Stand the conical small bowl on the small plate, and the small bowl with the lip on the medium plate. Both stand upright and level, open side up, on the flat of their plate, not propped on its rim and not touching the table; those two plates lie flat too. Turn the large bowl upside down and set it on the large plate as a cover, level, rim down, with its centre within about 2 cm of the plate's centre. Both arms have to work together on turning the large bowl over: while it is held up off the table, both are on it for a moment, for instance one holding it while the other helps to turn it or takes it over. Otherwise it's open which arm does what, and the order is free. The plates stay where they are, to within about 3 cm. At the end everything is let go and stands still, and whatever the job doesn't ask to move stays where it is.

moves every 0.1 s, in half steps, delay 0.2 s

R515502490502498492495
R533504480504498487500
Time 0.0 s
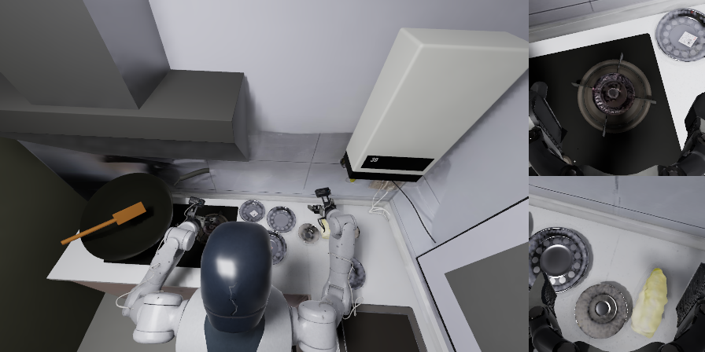C551 R578739398483558580597497522121e583750285 L430738380516560578598502478121e380746280

R564514460505498470487e553488432
R582526447507498454489e563484406
R594542436503496440480
R591550433499494433485
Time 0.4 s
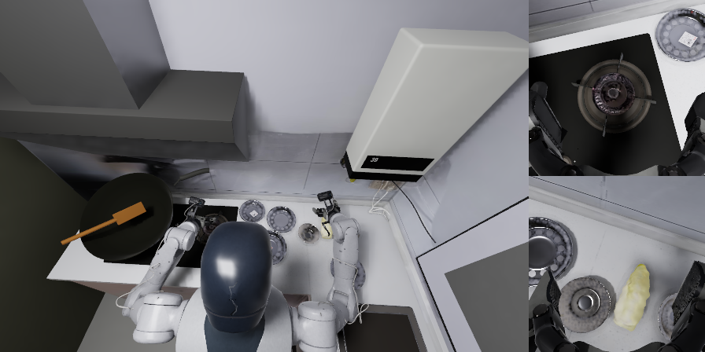C551 R586740393490556582595482524111e588749278 L430738380516560578598502478121e380746280

R584554435491490433477
R579558438484486435484
R578560441476478441476
R576562441470470447484
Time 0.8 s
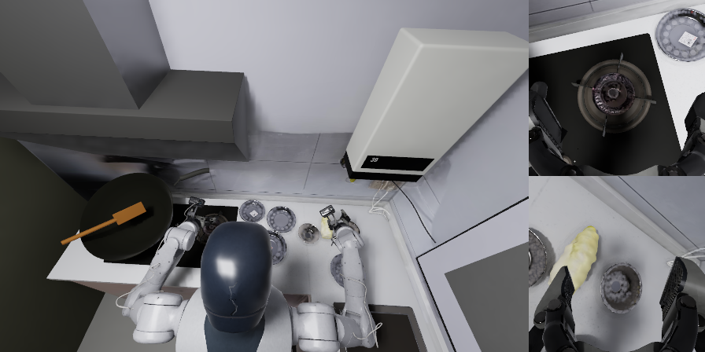C551 R604749381512557581576442530085e597745259 L430738380516560578598502478121e380746280

R581564443465464454477
R583568445463460462485
R584576448463454470478e556386479
R586584450463450477485e557370498
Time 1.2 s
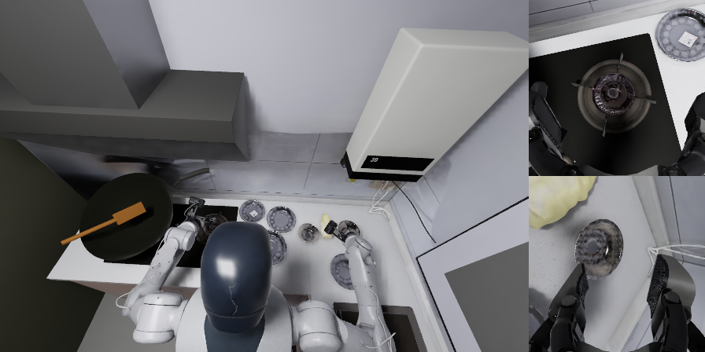C551 R618761371515567573541429557058e604734248 L430738380516560578598502478121e380746280

R578586462468458480484
R564582475477468487491
R538564490486484492495
R525546501493496496500
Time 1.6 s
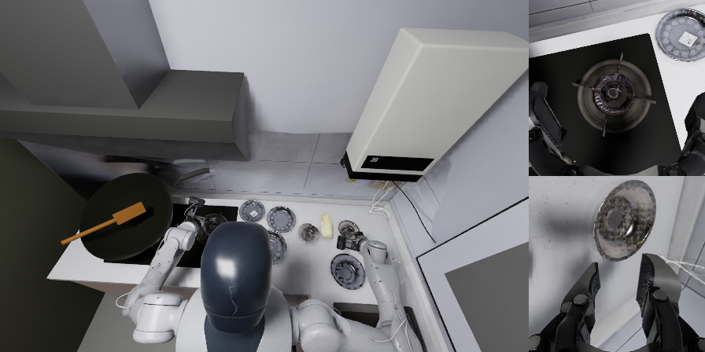C551 R632776364503579561509439579036e613714249 L430738380516560578598502478121e380746280

R508522507e507458531
R508506500e504476516
hold
hold
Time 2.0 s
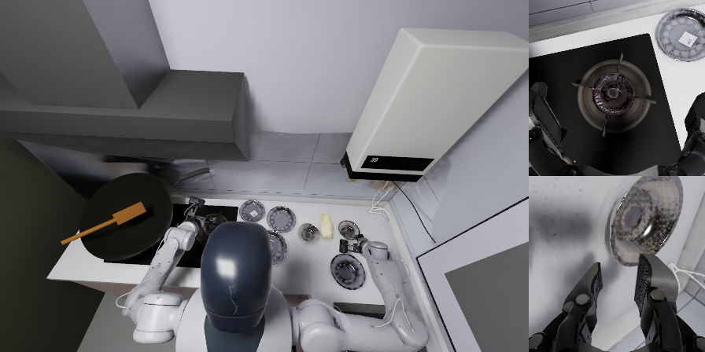C551 R636784364502581558505442581033e616705255 L430738380516560578598502478121e380746280

hold
hold
R496514507
R491528516
R496542515495498496500
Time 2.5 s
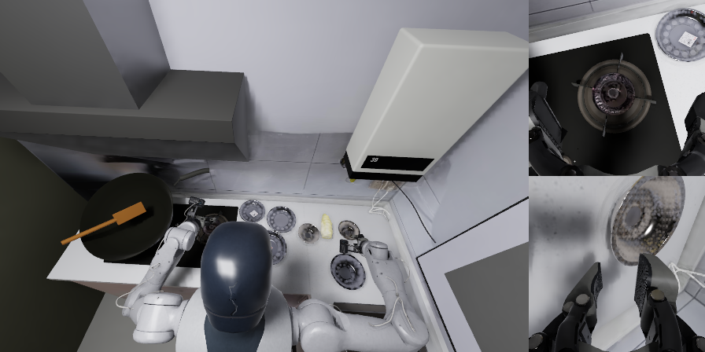C551 R636784365502581559505441581033e616703257 L430738380516560578598502478121e380746280

R501548517493496494500
R500546515493496496500
R499540512494498498500
R500528513
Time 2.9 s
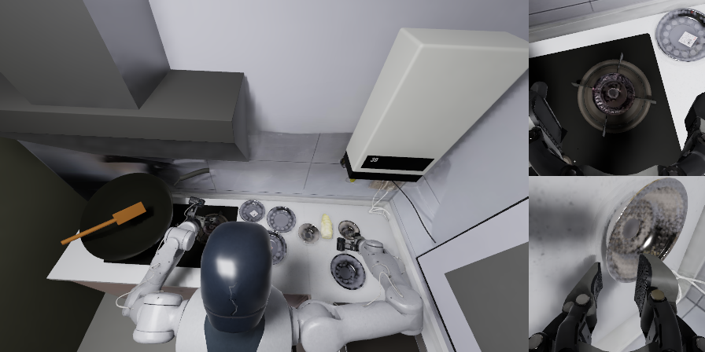C551 R635790369502581559505441581033e615692271 L430738380516560578598502478121e380746280

R499522510
R499512504500500500467
R498506501500500500467
R500502500500500500480
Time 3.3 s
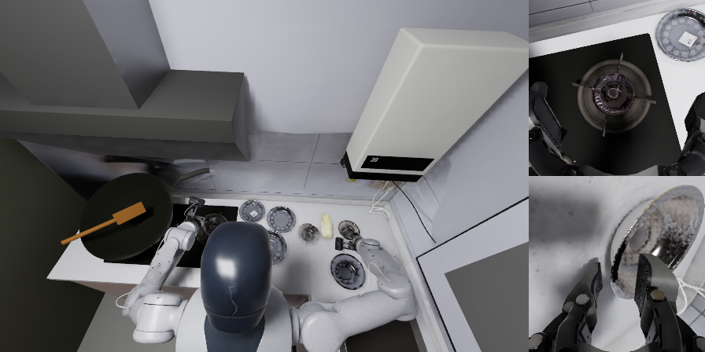C551 R635795371502582558504442582027e613691279 L430738380516560578598502478121e380746280

R500500500500500500490
R500500500500500500490
R500500500500500500490
hold
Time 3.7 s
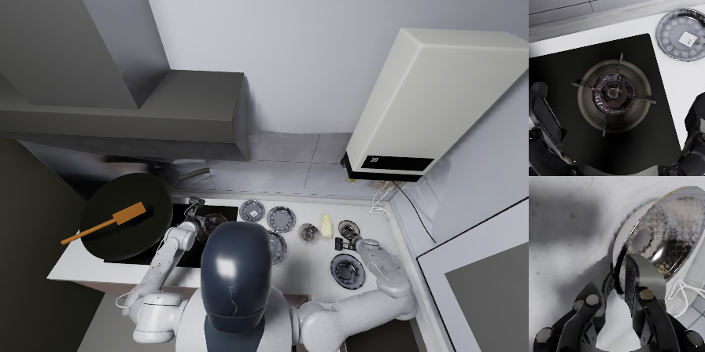C551 R635796372502582557504442582011e613691279 L430738380516560578598502478121e380746280

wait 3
R500484500
R500470500
R497442503
R493426504
R473400515
R457386519506498502490
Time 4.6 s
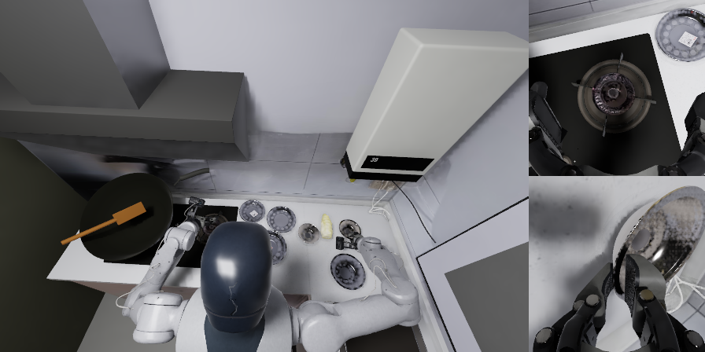C551 R634789371503583556504444583011e614691274 L430738380516560578598502478121e380746280

R427384529508496502490
R409392532508496502490
R389412532505492504490
R382426532506492502490e494446521
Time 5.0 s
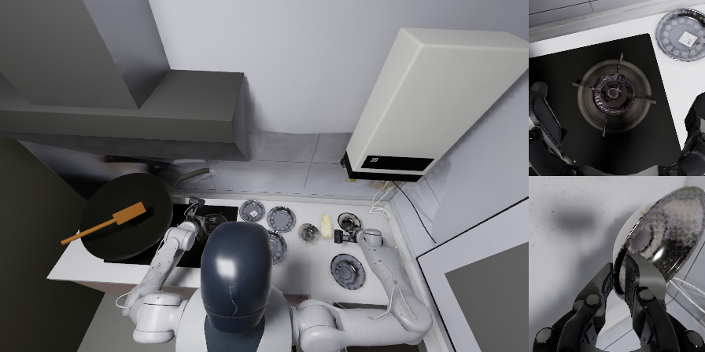C551 R625770373503583556503444583011e616692263 L430738380516560578598502478121e380746280

R377446529502492499490
R376462526499490498490
R372480525499490498490
R368490524499490498490
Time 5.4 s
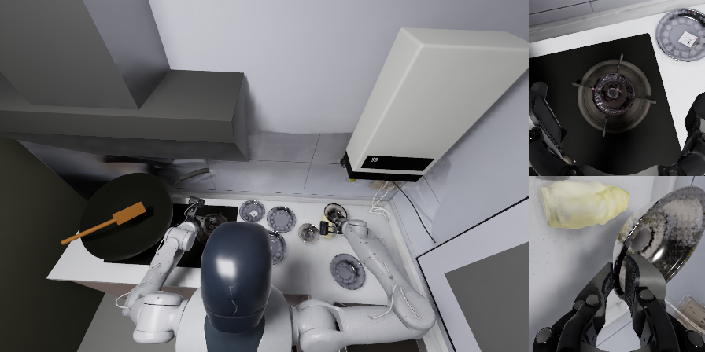C551 R602757379499581558501442581011e615684267 L430738380516560578598502478121e380746280

R366506523497490497490
R367512526499490498490
R369528522499490498490
R369538522497490497490
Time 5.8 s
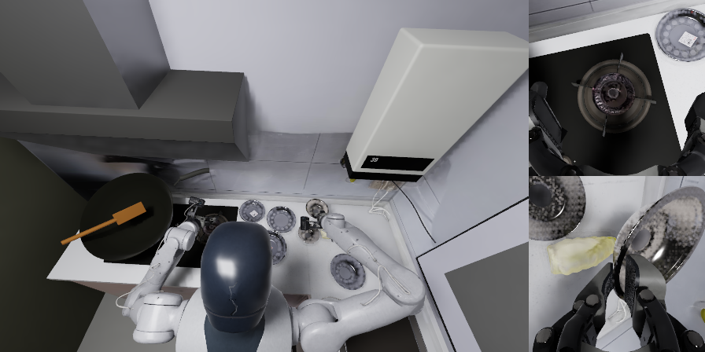C551 R577754384496581558498442581011e608673281 L430738380516560578598502478121e380746280

R373556519497490497490
R379566521499490498490
R397588516498492499490
R409598513498494499490
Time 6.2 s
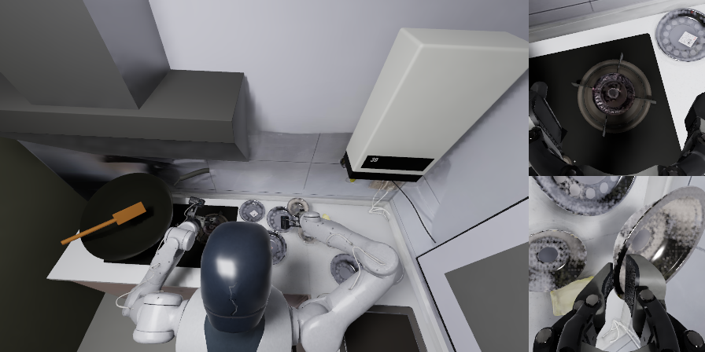C551 R552762390494581558493442581011e597670299 L430738380516560578598502478121e380746280

R438600505
R458594502496496499490
R481572501
R490552499
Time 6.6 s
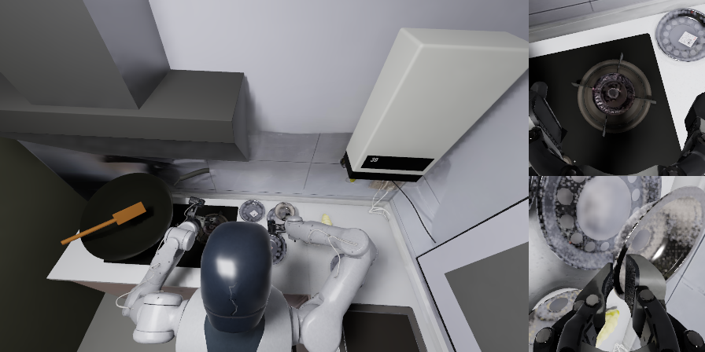C551 R537780392493582557491442581011e586677314 L430738380516560578598502478121e380746280

R496526501
R498510499
hold
hold
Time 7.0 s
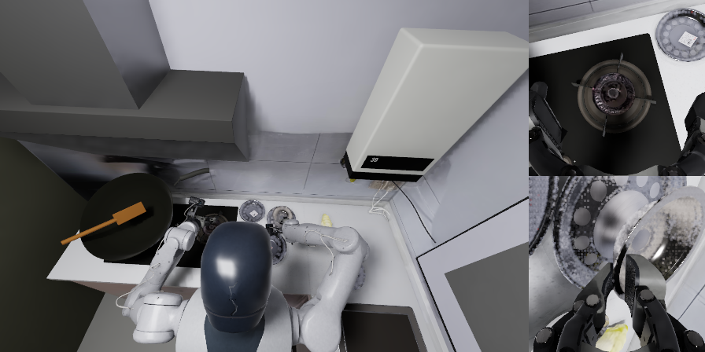C551 R535788392492582556490443582011e582683318 L430738380516560578598502478121e380746280

hold
R500512500
R502524501
R503532497
R501530498
R501524498
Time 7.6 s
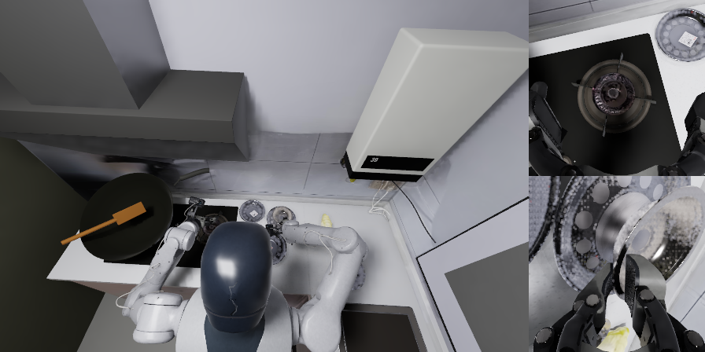C551 R535791392492582557490443581011e582684318 L430738380516560578598502478121e380746280

R501520498
R500510500500500500514e488498507
R500504500500500500514e488494505
R500500500501500498512
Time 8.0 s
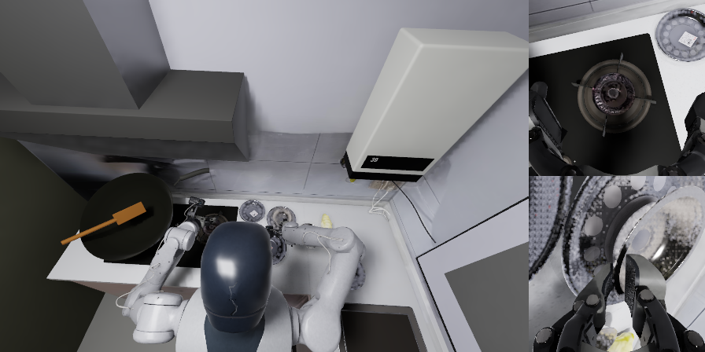C551 R535795392492582557490443581011e581687320 L430738380516560578598502478121e380746280

hold
hold
hold
hold
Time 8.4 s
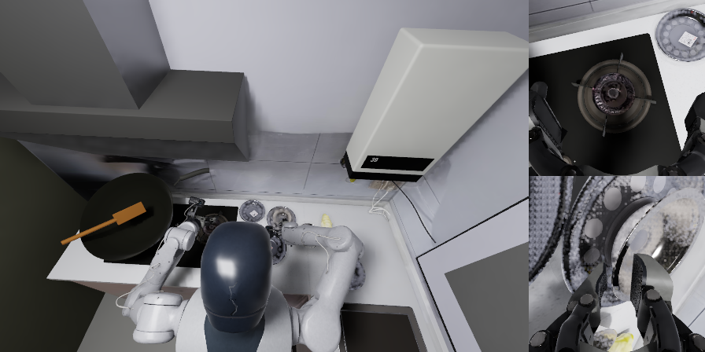C551 R535795392493582557490442581024e580685320 L430738380516560578598502478121e380746280

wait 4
R503484490
R504470478
R511438464502506501500
R518416453502514501500
R541418433504536501500
R560432416506556502500
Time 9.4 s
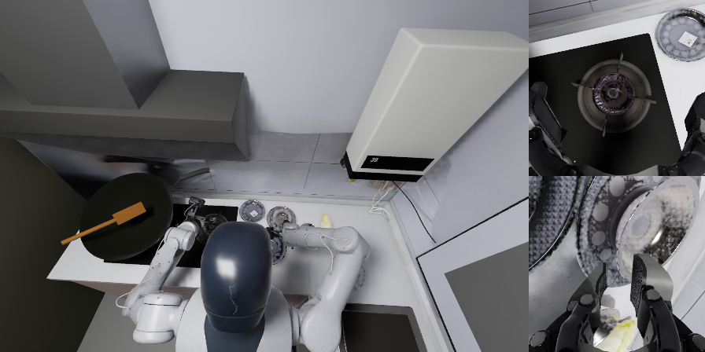C551 R537788386495582557492443582024e583681316 L430738380516560578598502478121e380746280

R572470402503562503500
R578494406504564501500
R573524421502554501500
R559542440500540500500
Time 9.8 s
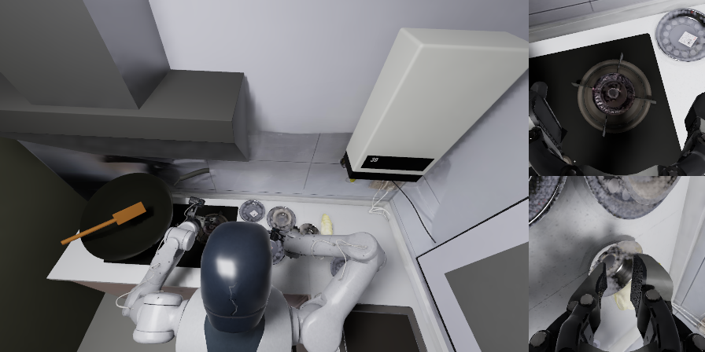C551 R550777370518579558524439576024e591675309 L430738380516560578598502478121e380746280

R541546466498524499500
R523542486498512501500
R511522499
R506508500
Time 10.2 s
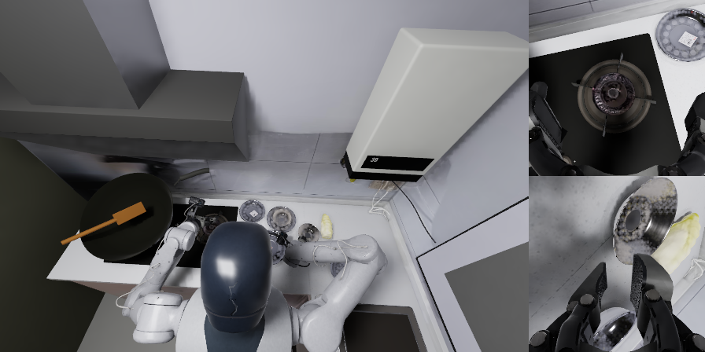C551 R560784360532579552542439567024e593680308 L430738380516560578598502478121e380746280

hold
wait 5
R504514509
R508526517
R513534520
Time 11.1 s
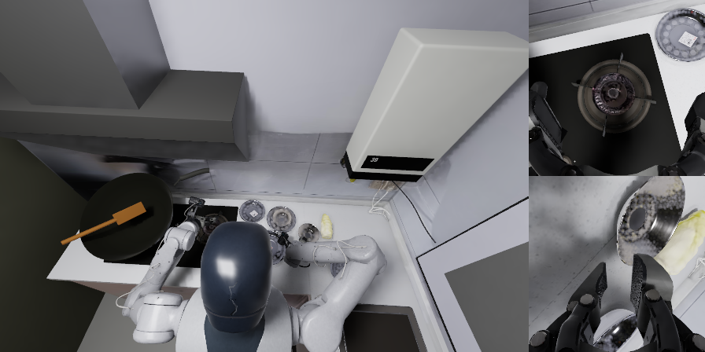C551 R562786360532579551543439567024e594682309 L430738380516560578598502478121e380746280

R512536522
R510532522
R509528519
R506520514
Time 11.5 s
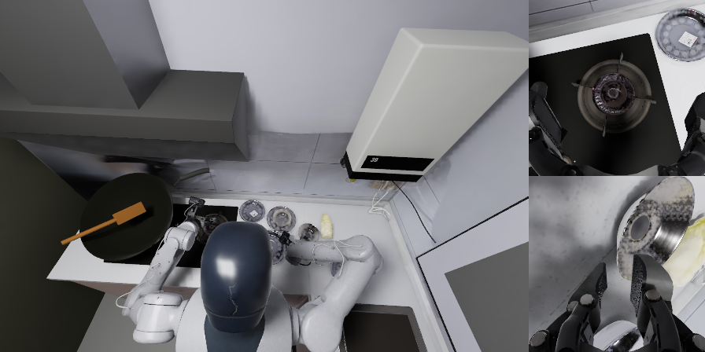C551 R564792364533580551543439567024e593685310 L430738380516560578598502478121e380746280

R504516509
R498508506500500500476
R497502503500500500476
R496498501500500500487
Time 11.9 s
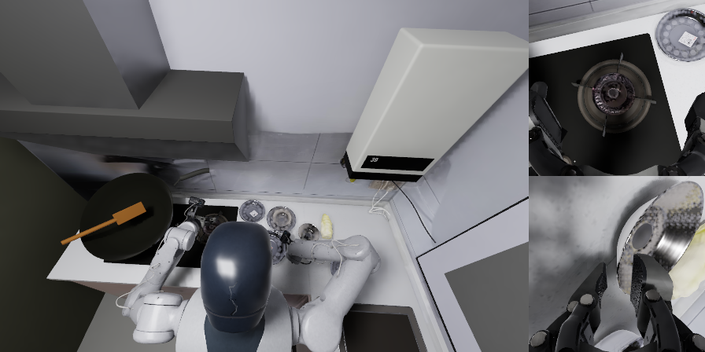C551 R566796367533579551543439567018e592688311 L430738380516560578598502478121e380746280

R498498501500500500495
R498498501500500500495
R498498501500500500495
hold
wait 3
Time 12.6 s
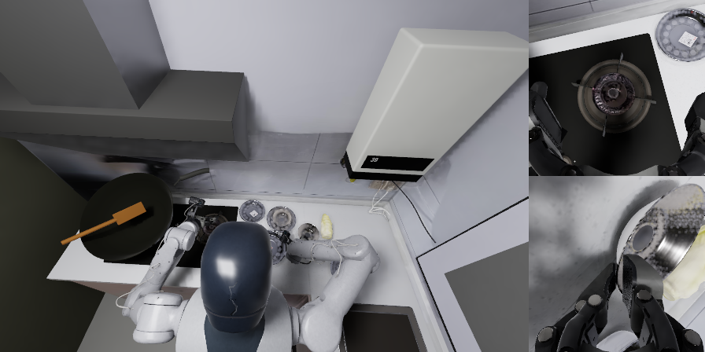C551 R566796367533579551543439567006e592688311 L430738380516560578598502478121e380746280

R500484500
R500468500
R490444507502498501495
R477426514502496501495
R441420537502478501495
R411424555502462501495
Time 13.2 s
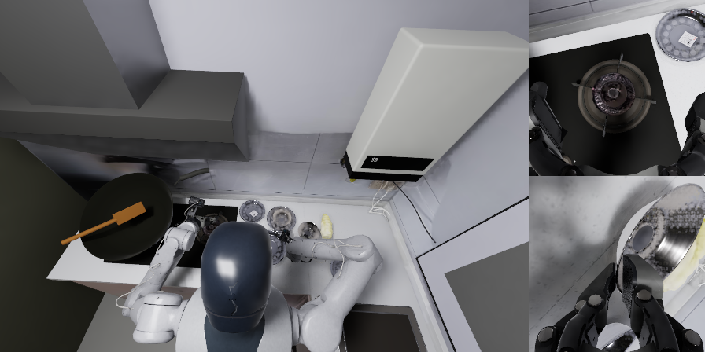C551 R564789367533580551542440567006e592684310 L430738380516560578598502478121e380746280

R394442563502452501495
R391458566504448501495
R396472563504446501495
R401482561502448501495
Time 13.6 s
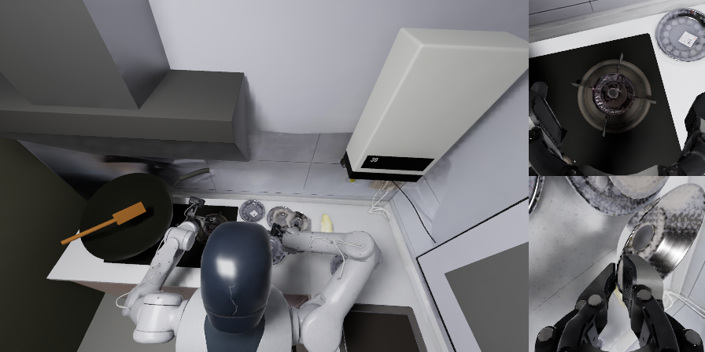C551 R547776377517580558523440577006e588676311 L430738380516560578598502478121e380746280

R403490559502448499495
R402498559502448499495
R400508558500448500495
R399512560500448500495
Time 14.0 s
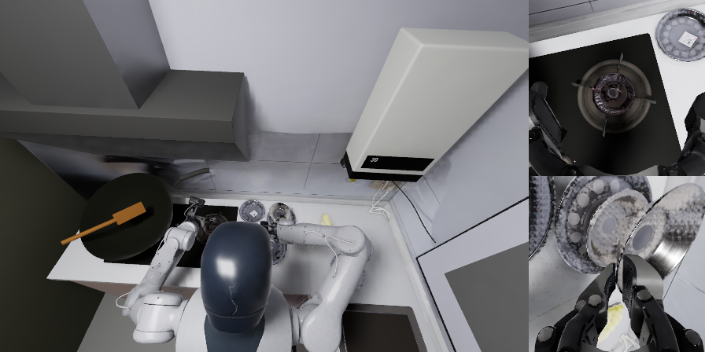C551 R526773389494579561493439579006e581675316 L430738380516560578598502478121e380746280

R397526561500448500495
R392538562500450500495
R410552551501462498495
R426560539502470499495
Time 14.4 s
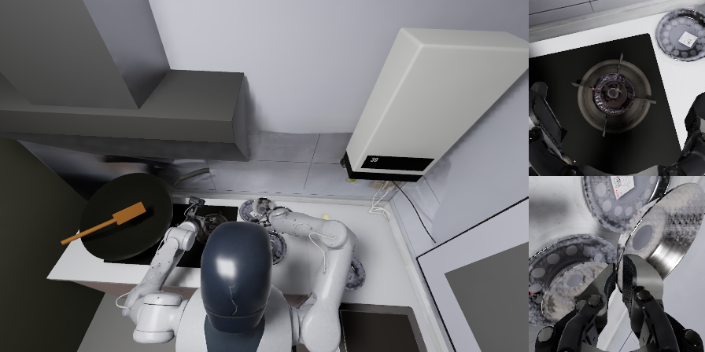C551 R506776401471579554464439571006e570679323 L430738380516560578598502478121e380746280

R457558519500484500495
R483552508
R495530503
R498514499e487500502
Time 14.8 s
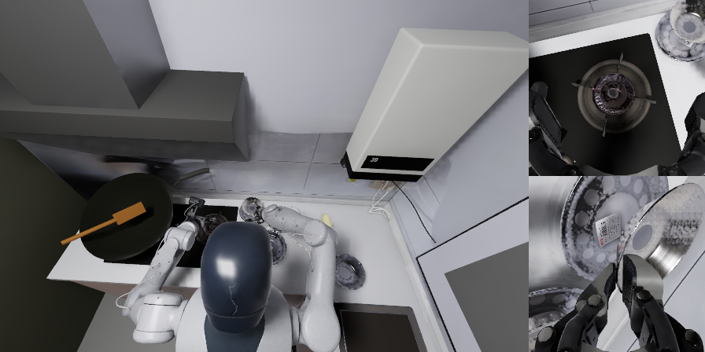C551 R493786408463579549453439563006e558688328 L430738380516560578598502478121e380746280

Re491494502
hold
hold
hold
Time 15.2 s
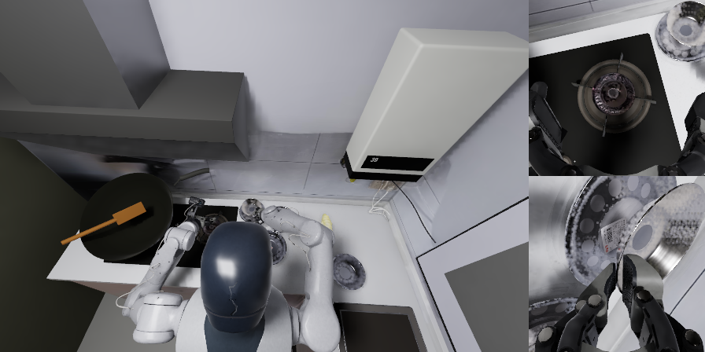C551 R493789408463579548453439563006e555690329 L430738380516560578598502478121e380746280

R500512500
R500524500
R499532496
R499532496
R499524498e476504503
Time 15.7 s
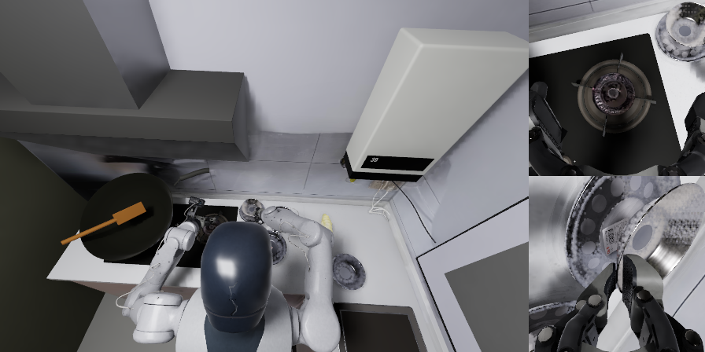C551 R493791409463579549453439563006e554691329 L430738380516560578598502478121e380746280

R499520498e474498503
R500510500501498498514
R500502500501500498514
R500500500500500500512
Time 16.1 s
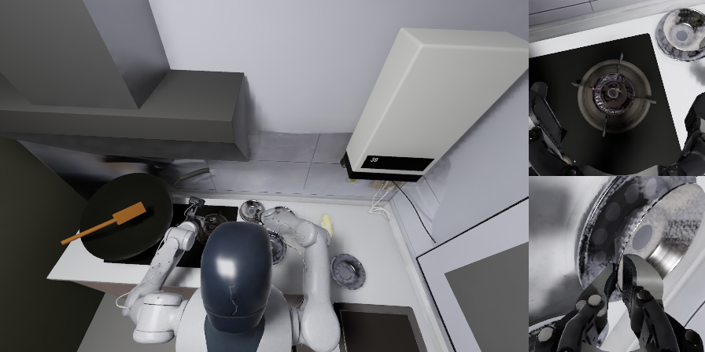C551 R493795408462579548452439563007e551693330 L430738380516560578598502478121e380746280

hold
hold
hold
hold
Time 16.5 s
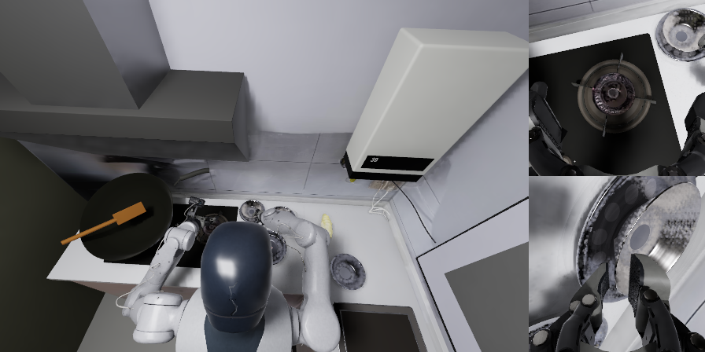C551 R493795408462579548452439563019e551692330 L430738380516560578598502478121e380746280

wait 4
R507486490
R514472481
R531440474
R541418466
R567412451495496490500
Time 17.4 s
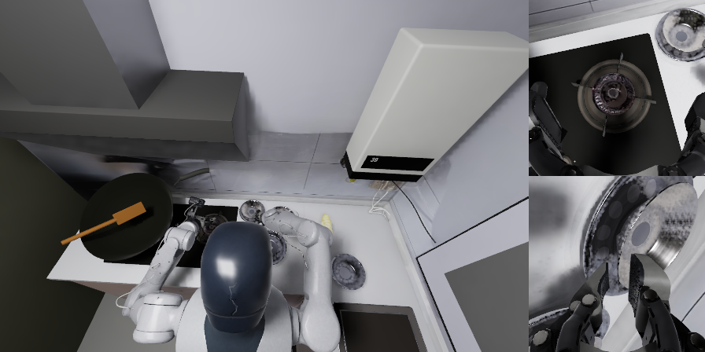C551 R494792405462579548452439563019e554688329 L430738380516560578598502478121e380746280

R588422436487492482500e550394456
R604436430483490474500
R608448430481488472500
R609462426479486471506
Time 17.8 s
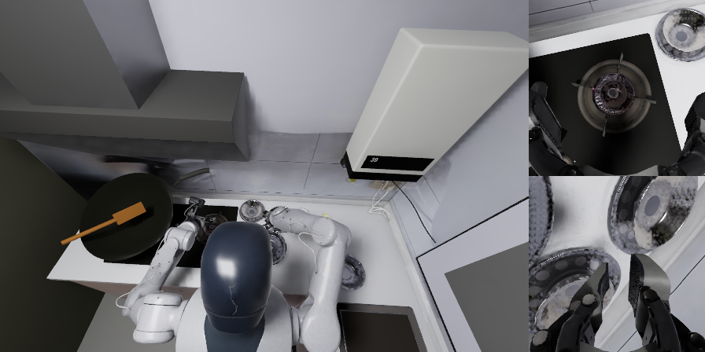C551 R508778393468586540444449565019e564670322 L430738380516560578598502478121e380746280

R611468426478486469506
R614476425477484466507
R614480425477484466500
R614488423475484465505e509468469
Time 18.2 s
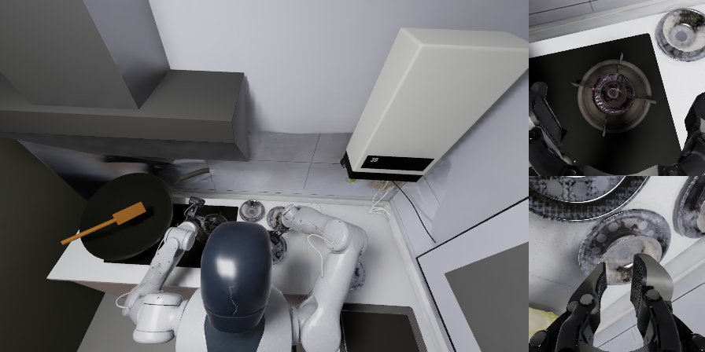C551 R530772377485596522428474565025e569657313 L430738380516560578598502478121e380746280

R614492423473484463500e500474477
R612498422475484465500
R612502422475484465500
R613508421475484465505
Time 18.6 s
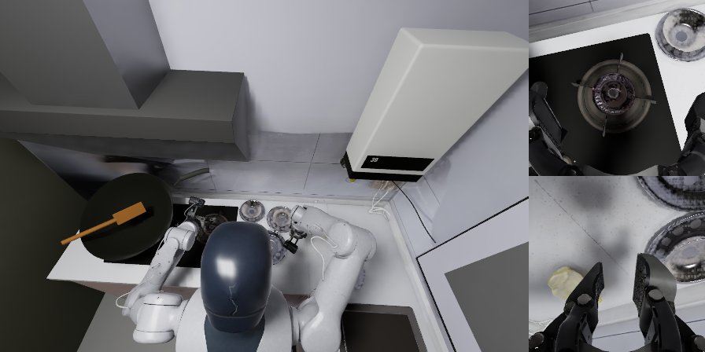C551 R553770362508600503418505557030e569651308 L430738380516560578598502478121e380746280

R612514422474484467505
R610522422475486470505e469500512
R608530423479488471500e472508519
R594536434482490476500
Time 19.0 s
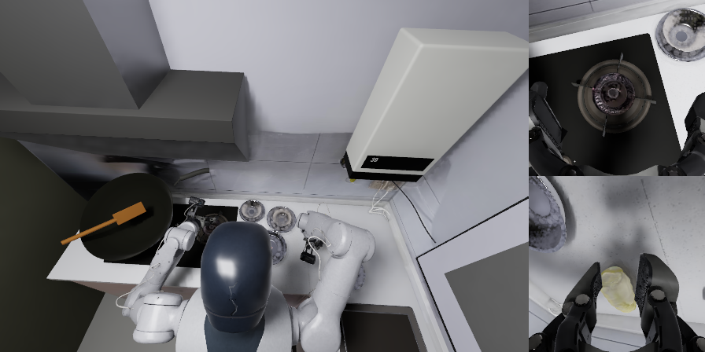C551 R575772346531594488416533544034e567649308 L430738380516560578598502478121e380746280

R576542445484492483500
R547540466492494491500
R527538479
R511522491
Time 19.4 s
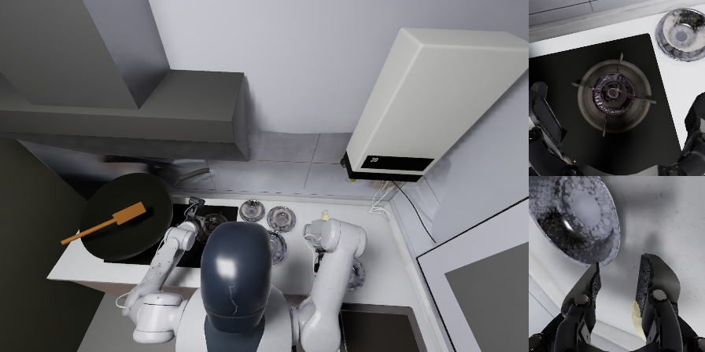C551 R592779335545587481420549534036e564652312 L430738380516560578598502478121e380746280

R506508495e494506507
Re491500504
hold
hold
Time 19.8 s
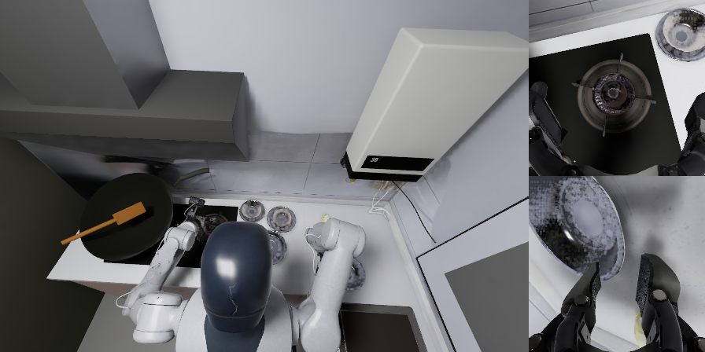C551 R594783333545587480420549534036e565655314 L430738380516560578598502478121e380746280

hold
R509514498
R518528497
R524538490
R524542490
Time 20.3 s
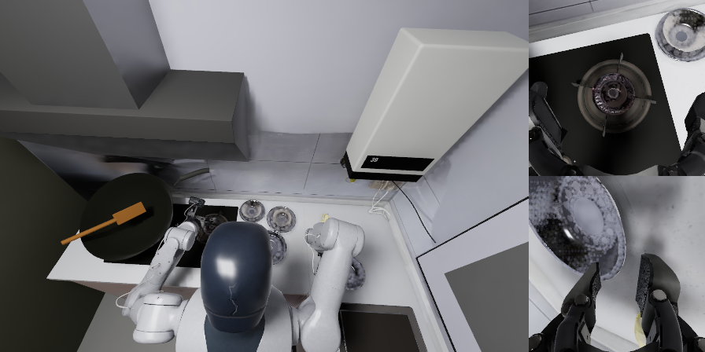C551 R595784333546587481420549533036e565656314 L430738380516560578598502478121e380746280

R522540490
R517534491
R515524492
R510520495
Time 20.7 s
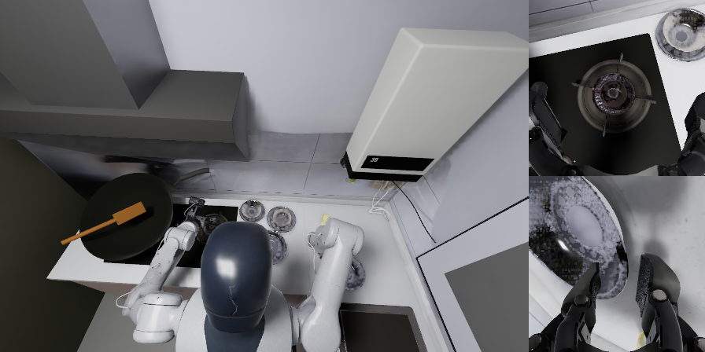C551 R600792332546587481420549533036e568662317 L430738380516560578598502478121e380746280

R507510498500500500464
R502504499500500500464
R502500501500500500476
hold
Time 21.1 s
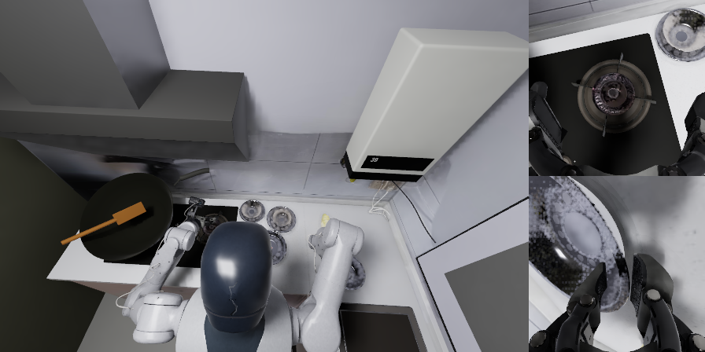C551 R601795331545587480420549533014e569665318 L430738380516560578598502478121e380746280

hold
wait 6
R500484500
R500468500
R493440510 Le470476502
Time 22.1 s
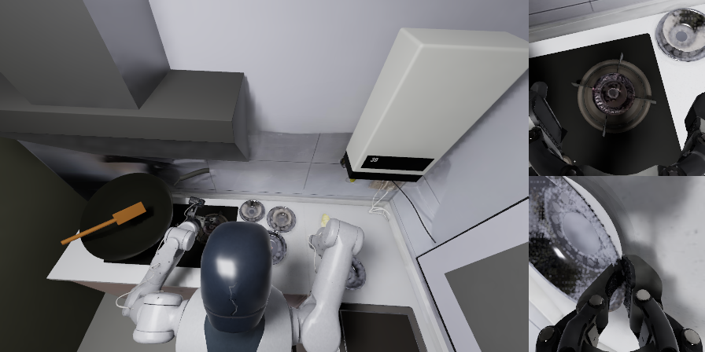C551 R601795331545587480420549533004e569664318 L430738380516560578598502478121e379746280

R484422518 Le462468501
R476424533516514501497
R472434538530528505497
R465448540536534511497 Le470470502
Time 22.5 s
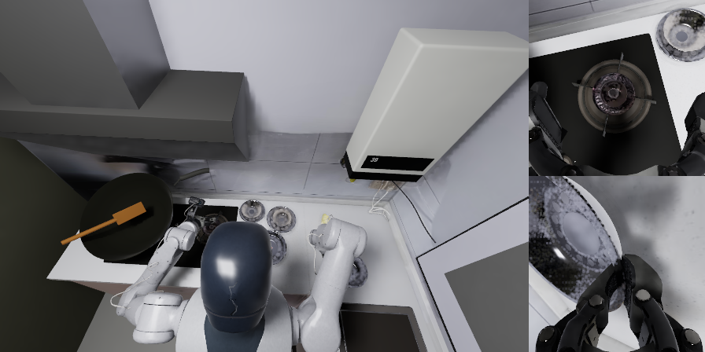C551 R599783332545587480420549536004e567656313 L430738380516560578598503478121e376743280

R465454542536536511497 Le462462501
R463462539533538514497
R463466539533538516497
R466468538533540516497
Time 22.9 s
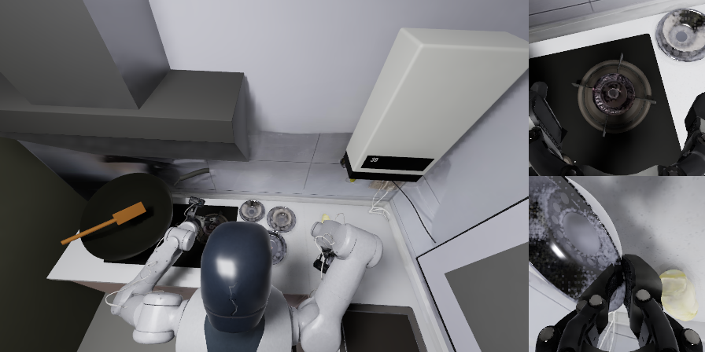C551 R593773340536593491431533564004e572647303 L430738380516560578598502478121e373740280

R467470536530540517497e510480467 Le470466502
R467474536528540519497e508484471 Le468462501
R471474533528540519497
R469478535527540521497
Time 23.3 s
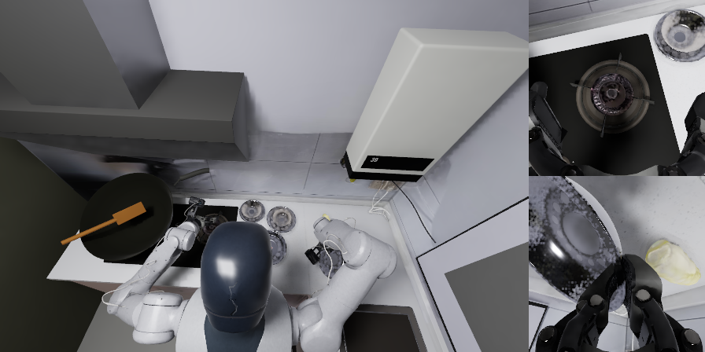C551 R587768347523597504451508587004e576644296 L430738380516560578598502478121e371737280

R469478535525540522497
R469478535522540523497 Le480474503
R467480534522540525497 Le479470502
R468480532519540527497
